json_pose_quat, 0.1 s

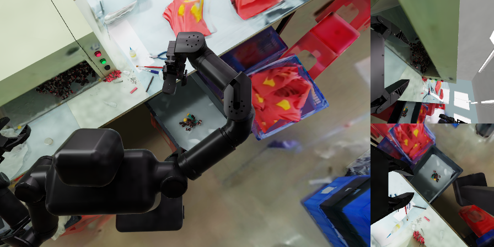R 425 -230 187, 1 0 -100, 22 98 0, 55. L 261 451 196, 89 -34 -29, -36 -93 -1, 94. Camera 2 -260 1117, 24 -1 -97, -2 -100 0
{"right": {"position": [0.425, -0.230, 0.187], "rotation": [0.003, 0.111, 0.994, -0.001], "gripper": 0.055}, "left": {"position": [0.261, 0.451, 0.196], "rotation": [0.103, 0.789, -0.151, 0.586], "gripper": 0.094}}

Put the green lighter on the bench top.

{"right": {"position": [0.441, -0.237, 0.144], "rotation": [0.007, 0.124, 0.992, -0.014]}}
